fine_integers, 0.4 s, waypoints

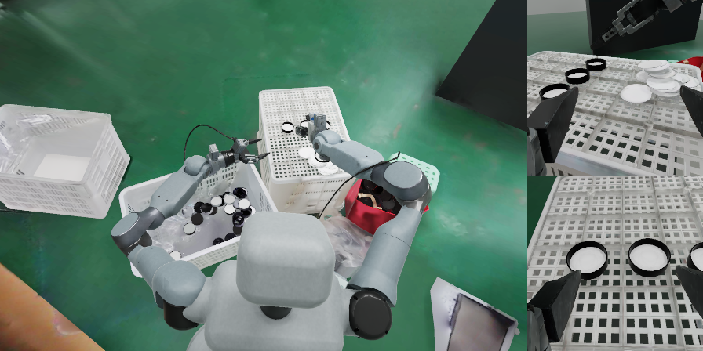R 813 -106 468, 79 19 -58, 24 -97 1, 75. L 668 66 482, 50 -86 -7, -86 -51 0, 78. Camera -137 33 1496, 54 2 -84, 8 -100 2
81330,-10632,46813,-26879,-3273,-13846,7526,66754,6637,48165,16505,-9466,15421,7801

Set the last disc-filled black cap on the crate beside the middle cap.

78232,-12077,49213,-26739,-3446,-13724,7660,66729,6666,48244,16518,-9456,15424,7790
